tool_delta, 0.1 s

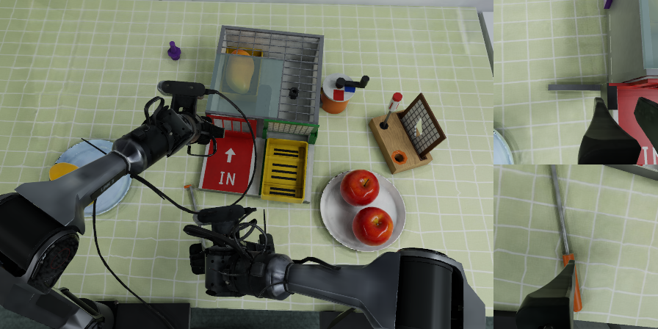R -27 781 143, 1 96 29, 99 -5 13, 100. L -112 752 396, 6 87 49, 99 1 -13, 35. Camera 850, 0 92 38, 100 0 0

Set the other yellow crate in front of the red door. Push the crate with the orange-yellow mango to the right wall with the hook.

R532531503498511511500 L471501466501494496506
